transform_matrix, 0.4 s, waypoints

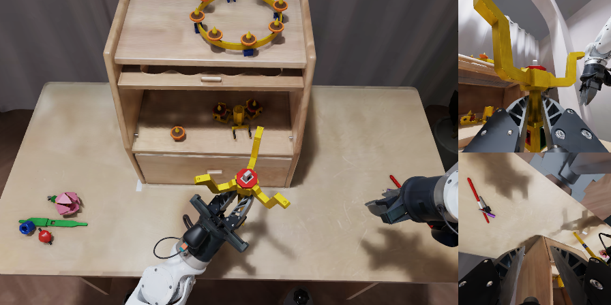R 374 -338 217, 37 24 -90, -47 88 4, 45. L 394 -83 229, 58 -64 51, -73 -68 -2, 18. Camera 94 -45 861, 52 -1 -85, -1 -100 0
right matrix: -0.801 -0.474 0.367 0.374 -0.409 0.880 0.242 -0.338 -0.437 0.044 -0.898 0.217; gripper: 0.045
left matrix: -0.356 -0.732 0.581 0.394 0.359 -0.681 -0.638 -0.083 0.863 -0.019 0.505 0.229; gripper: 0.018

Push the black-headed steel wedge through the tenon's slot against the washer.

right matrix: -0.715 -0.558 0.421 0.427 -0.473 0.830 0.297 -0.463 -0.515 0.013 -0.857 0.123
left matrix: -0.359 -0.705 0.612 0.392 0.355 -0.710 -0.609 -0.083 0.863 -0.001 0.505 0.231; gripper: 0.000
